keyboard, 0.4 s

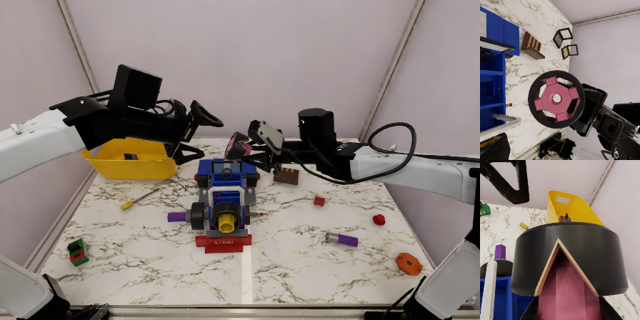R 24 393 491, -90 27 33, 24 -32 92, 39. L -74 327 464, 76 50 43, 51 -86 9, 93. Camera 647, 1 65 76, 100 -1 0

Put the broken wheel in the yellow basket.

R> r1 x39
